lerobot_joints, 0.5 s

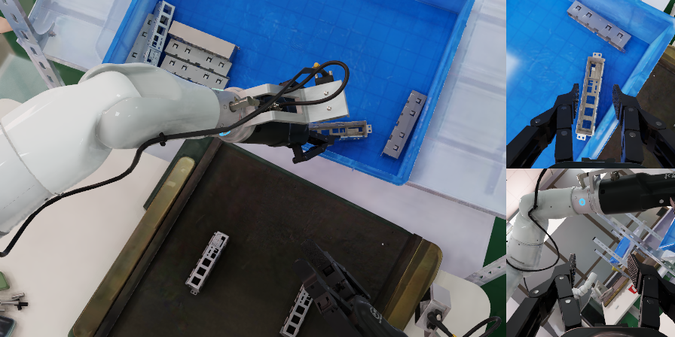R joints 46 -55 -30 58 -18 -76 27, 440 -18 505, 36 87 35, 66 3 -75, 56. L joints -123 69 95 -53 75 54 -60, 676 26 413, 53 -43 -73, -80 -54 -26, 36. Camera 223 -41 1285, 36 16 -92, 40 -92 0
{"right_j1.pos": 46.1, "right_j2.pos": -55.1, "right_j3.pos": -30.5, "right_j4.pos": 57.8, "right_j5.pos": -17.8, "right_j6.pos": -76.5, "right_j7.pos": 27.2, "right_grip.pos": 57, "left_j1.pos": -122.5, "left_j2.pos": 68.9, "left_j3.pos": 94.9, "left_j4.pos": -52.7, "left_j5.pos": 75.3, "left_j6.pos": 53.8, "left_j7.pos": -59.5, "left_grip.pos": 37}

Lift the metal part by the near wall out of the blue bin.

{"right_j1.pos": 49.2, "right_j2.pos": -61.8, "right_j3.pos": -30.1, "right_j4.pos": 46.2, "right_j5.pos": -17.1, "right_j6.pos": -85.8, "right_j7.pos": 22.6, "right_grip.pos": 58, "left_j1.pos": -120.7, "left_j2.pos": 68.8, "left_j3.pos": 94.2, "left_j4.pos": -49.9, "left_j5.pos": 74.2, "left_j6.pos": 52.0, "left_j7.pos": -62.3, "left_grip.pos": 25}
